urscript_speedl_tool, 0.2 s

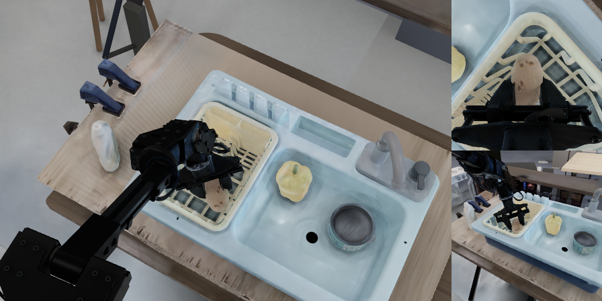R -18 767 340, 23 97 1, -95 23 -22, 29. Camera 840, 0 89 46, 100 0 0

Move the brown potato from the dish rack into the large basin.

speedl(in_tool([0.044, -0.038, -0.164, 0.00, 0.11, 0.07]), a=5)
rq_move(255)
